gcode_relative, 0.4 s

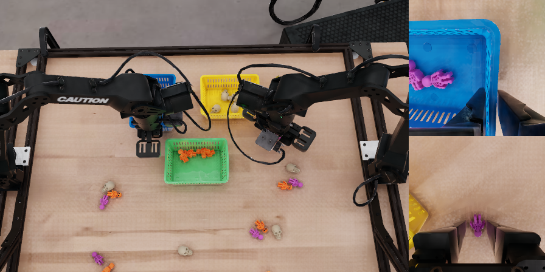R 110 -205 14, 0 -2 -100, -58 -82 1, 29. L 122 107 50, 15 0 -99, -99 0 -15, 5. Camera -271 -28 1006, 36 0 -93, -2 -100 -1

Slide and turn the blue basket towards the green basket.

T1 G91 G1 X-0.2 Y-0.4 Z-0.2 A0.1 B0.0 C0.2 S0.0
T2 G91 G1 X-0.3 Y0.7 Z-0.5 A0.0 B0.0 C0.0 S29.9
